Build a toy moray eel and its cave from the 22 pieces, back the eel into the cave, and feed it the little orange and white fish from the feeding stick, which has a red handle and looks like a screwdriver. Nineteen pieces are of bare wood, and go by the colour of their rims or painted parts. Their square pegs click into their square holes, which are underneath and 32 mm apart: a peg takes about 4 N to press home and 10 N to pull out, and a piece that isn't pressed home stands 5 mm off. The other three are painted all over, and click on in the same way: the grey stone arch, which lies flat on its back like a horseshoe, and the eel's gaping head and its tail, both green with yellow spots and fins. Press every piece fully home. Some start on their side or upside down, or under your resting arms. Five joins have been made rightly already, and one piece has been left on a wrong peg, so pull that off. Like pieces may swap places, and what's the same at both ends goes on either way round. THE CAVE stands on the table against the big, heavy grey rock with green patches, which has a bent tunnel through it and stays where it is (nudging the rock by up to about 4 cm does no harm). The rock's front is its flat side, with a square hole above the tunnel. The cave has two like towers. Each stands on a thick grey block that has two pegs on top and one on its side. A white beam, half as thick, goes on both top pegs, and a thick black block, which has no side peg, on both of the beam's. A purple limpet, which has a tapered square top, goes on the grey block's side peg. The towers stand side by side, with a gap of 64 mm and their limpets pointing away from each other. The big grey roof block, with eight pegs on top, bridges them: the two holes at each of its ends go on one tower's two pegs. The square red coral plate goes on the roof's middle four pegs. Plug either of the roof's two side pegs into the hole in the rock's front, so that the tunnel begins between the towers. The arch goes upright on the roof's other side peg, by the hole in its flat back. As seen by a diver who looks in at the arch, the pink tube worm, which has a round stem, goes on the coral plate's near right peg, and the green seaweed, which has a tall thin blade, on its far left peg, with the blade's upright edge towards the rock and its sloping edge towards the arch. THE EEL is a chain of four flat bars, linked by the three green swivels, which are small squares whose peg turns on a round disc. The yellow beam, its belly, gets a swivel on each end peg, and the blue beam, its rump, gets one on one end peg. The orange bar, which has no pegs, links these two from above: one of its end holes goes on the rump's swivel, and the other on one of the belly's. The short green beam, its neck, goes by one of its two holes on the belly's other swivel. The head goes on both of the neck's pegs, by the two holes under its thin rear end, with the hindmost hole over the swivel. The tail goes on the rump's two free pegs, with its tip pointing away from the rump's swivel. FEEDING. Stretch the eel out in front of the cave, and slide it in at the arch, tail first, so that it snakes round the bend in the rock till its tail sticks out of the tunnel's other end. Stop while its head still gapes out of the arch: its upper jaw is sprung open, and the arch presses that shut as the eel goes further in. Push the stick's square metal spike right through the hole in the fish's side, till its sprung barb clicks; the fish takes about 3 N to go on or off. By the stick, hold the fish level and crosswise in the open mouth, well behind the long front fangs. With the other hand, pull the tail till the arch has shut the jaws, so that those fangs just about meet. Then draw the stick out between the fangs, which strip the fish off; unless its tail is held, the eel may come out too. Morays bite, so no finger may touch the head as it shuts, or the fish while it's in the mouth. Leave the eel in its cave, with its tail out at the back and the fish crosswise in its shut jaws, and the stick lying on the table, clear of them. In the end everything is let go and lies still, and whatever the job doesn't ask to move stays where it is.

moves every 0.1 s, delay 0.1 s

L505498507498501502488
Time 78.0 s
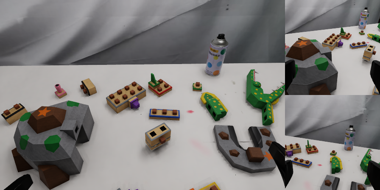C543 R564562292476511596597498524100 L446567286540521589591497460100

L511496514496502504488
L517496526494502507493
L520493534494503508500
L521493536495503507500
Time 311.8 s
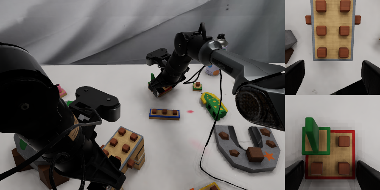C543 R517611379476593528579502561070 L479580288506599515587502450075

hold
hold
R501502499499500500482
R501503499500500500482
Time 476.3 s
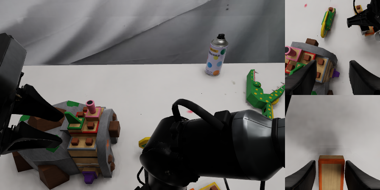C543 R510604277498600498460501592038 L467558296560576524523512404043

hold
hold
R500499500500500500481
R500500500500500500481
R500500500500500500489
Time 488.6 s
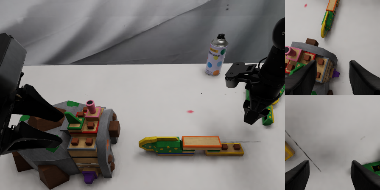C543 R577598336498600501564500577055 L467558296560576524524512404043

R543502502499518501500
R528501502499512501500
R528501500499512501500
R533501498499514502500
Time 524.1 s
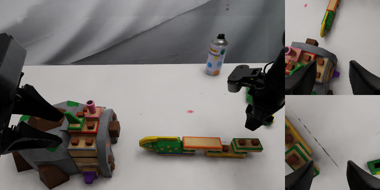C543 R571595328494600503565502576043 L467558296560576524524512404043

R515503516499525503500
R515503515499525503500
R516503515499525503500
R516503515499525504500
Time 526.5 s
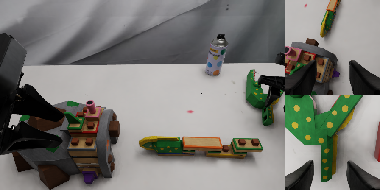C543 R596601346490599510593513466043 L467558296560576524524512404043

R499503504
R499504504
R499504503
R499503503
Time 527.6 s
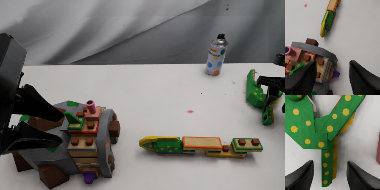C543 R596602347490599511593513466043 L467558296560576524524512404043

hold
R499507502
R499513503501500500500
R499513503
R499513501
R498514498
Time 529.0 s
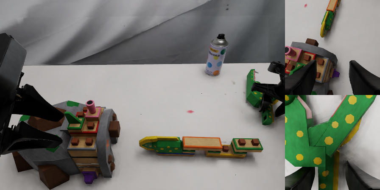C543 R596611350490599513593514465039 L467558296560576524524512404043

R498504496
R498504496
R498503495
R498503496499499500492
R499502497499499500492
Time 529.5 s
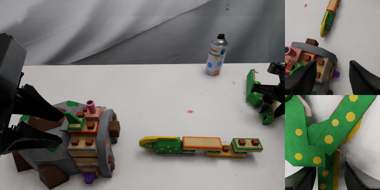C543 R596612349490599513593514465033 L467558296560576524524512404043

hold
hold
hold
hold
R500500500500500500482
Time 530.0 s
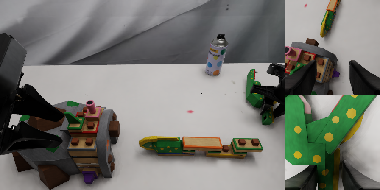C543 R596612349490599512593514465030 L467558296560576524524512404043

R500500500500500500482
R500500500500500500489
R500500500500500500489
R500500500500500500489
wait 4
R500489499
R499478499
R488470499502505502490
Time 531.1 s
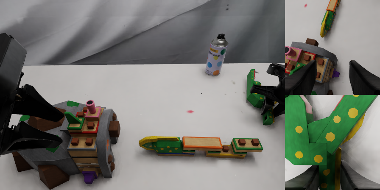C543 R595611349490599512593514465024 L467558296560576524524512404043

R477463501505509503490
R475465503507510503490
R469472500507512505490
R465477499508515506490
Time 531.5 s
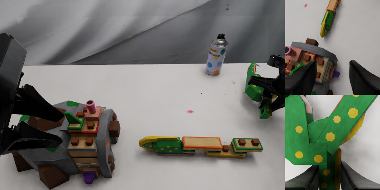C543 R588602347488598516589517458024 L467558296560576524524512404043

R467480500508515506490
R465479499509516508490
R464477498509516509490
R469478498508515508490
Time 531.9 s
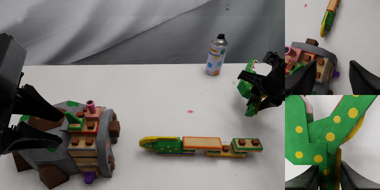C543 R578598346485596523581525447024 L467558296560576524524512404043

R468477496508515509490 L506496503497496498511
R467475494508516510490 L513493506494493495511
R472478495507514509490 L514491508494492495505
R471476493507514511490 L519487511493490493500
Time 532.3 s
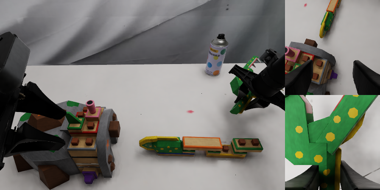C543 R566592342481593532567536435024 L470558297561576523528506404053

R470474491507515512490 L523483512491487492500
R474477492506513511490 L521484511492488492500
R473476490505514512490 L524483510491488492500
R472474488505514514490 L527482510490487491500
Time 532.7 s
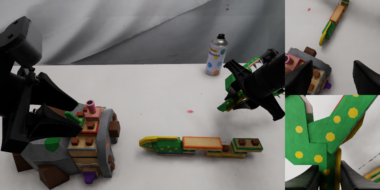C543 R557586338476589539553546428024 L476554300563574523540495408053

R476477490505512512490 L523484509491489492500
R476475488504512513490 L525483508490488491500
R474473485504513515490 L528481508489488490500
R479476487504511513490 L525483506491490492500
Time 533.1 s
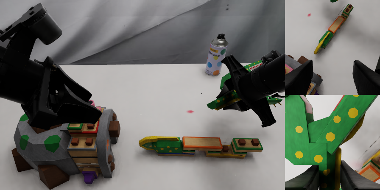C543 R550581333471585544538552424024 L483550302566572523549482415053

R478475486503511515490 L526482505490490491500
R477472483503512516490 L529481505489489491500
R481475486502510514490 L525483504490490492500
R480474484502510515490 L527482503489490491500
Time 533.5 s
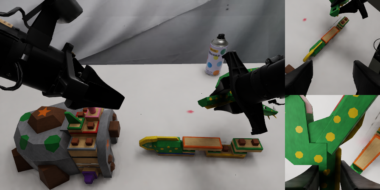C543 R542574327464580549520558421024 L492546303569569522556468424053

R479472481501510517490 L530480502488490490500
R482475484501509515490 L526482501490492491500
R483474482500508517490 L528481500488491491500
R483473481500508517490 L529481499488491491500
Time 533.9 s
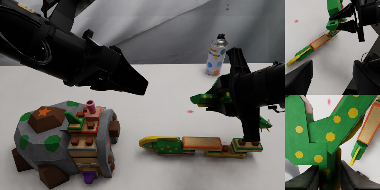C543 R536568320457574552503559419024 L500542304572566520560454435053

R485475482500507516490 L527482499489492492500
R487476484500506514490 L524489501493494494500
R490479487500505512490 L521495502496496496500
R491481489500504511490 L518499503498498497500
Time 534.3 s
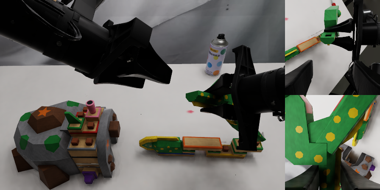C543 R532561314449568553489556418024 L508539303575564518562443446053

R493483491500503510490 L515499503499498497500
R494485493500503508490 L513497503500498497500
R495487495501502506490 L511496502500498497500
R496489495501502505490 L510496502
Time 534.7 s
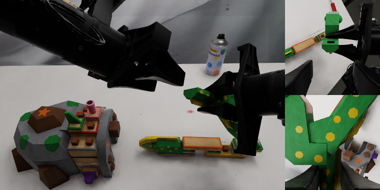C543 R529558311445564554481553417024 L512541304575563518562441448053

R497489495501502505490 L509497503
R497488495501502505490 L509498503
R497488496501502505490 L509498503
R498490498501501504490 L507496503
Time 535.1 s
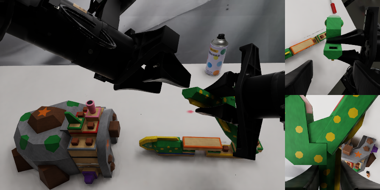C543 R528556308443562554477551417024 L514542304575563518562440449053

R500492500502501503490 L505495502
R500494500 L504494502
R500494500 L504493501
R501493501 L504493501
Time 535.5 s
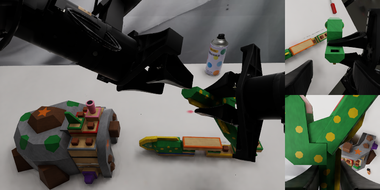C543 R528556308442562554476550417024 L515542304576563518562440449053

R501493502 L503493501
R500494502 L502495501
R500496502 L501497501
R500497501 L501498500
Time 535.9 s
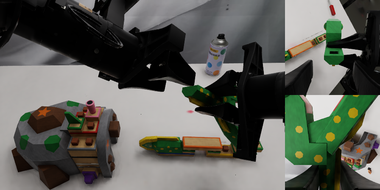C543 R528555308442560555475551418024 L516541305576562519561440449053

R500498501
hold
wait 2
L507505501501501501500
L512509502502501502500
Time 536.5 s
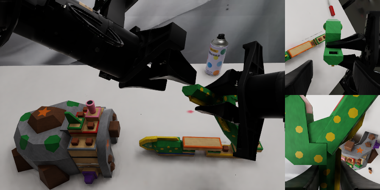C543 R528554308442560555475551418024 L516541305576562519561440449053

L511510502502501502500
L510511503502500502500
L508510503
L508509503
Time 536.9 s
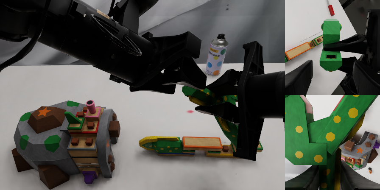C543 R528554308442560555475551418024 L521544305576562519561441447053

L507508503
L504506503
L504505503
L505506502
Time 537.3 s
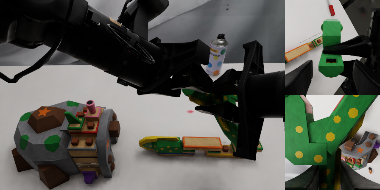C543 R528554308442560555475552418024 L523546306576562519562441447053

L506507502
L504506502
L502504502501500502492
L500502501501500501492
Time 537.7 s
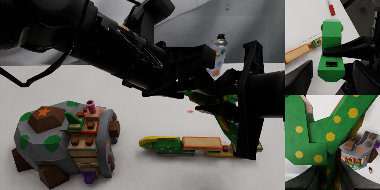C543 R528554308442560555475552418024 L524547306576562520562442447052

L499501501501500501495
L499502501
L499502501
L499502501
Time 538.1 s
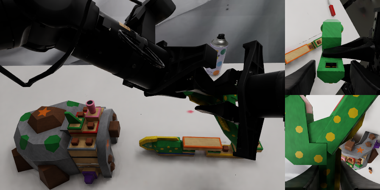C543 R528554308442560555475552418024 L524547306575563520562442447046

L499501501501501501492
L499501500501501501492
hold
hold
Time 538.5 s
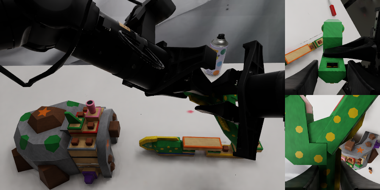C543 R528554308442560555475552418024 L524547306575563520562443447039

hold
hold
L500500500500500500482
L500500500500500500482
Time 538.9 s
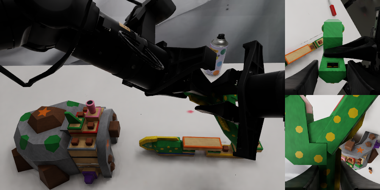C543 R528554308442560555475552418024 L524547306575563520562443446035

L500500500500500500489
L500500500500500500489
L500500500500500500489
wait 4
R500500500500500500514
R500500499500500500513
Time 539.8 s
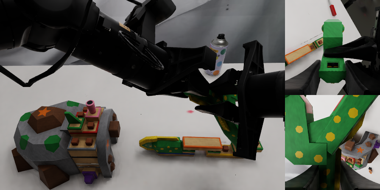C543 R528554308442560555475552418026 L524547306575563520562443446032

R500500499500500500509
hold
hold
hold
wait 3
